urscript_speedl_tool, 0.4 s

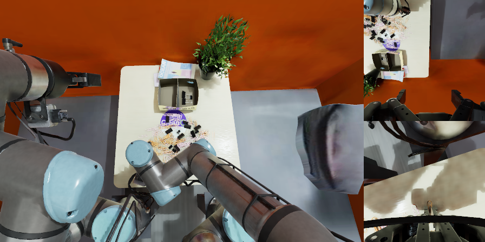R -111 858 89, 0 100 0, -96 0 28, 9. L -256 448 254, -1 88 47, -100 0 -2, 88. Camera 871, 2 95 32, 100 -2 0

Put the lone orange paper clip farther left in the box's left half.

speedl(in_tool([-0.017, 0.006, -0.088, 0.00, 0.00, -0.01]), a=5) # right
rq_move(229) # right
speedl(in_tool([0.000, 0.000, 0.000, 0.00, 0.00, 0.00]), a=5) # left
rq_move(0) # left
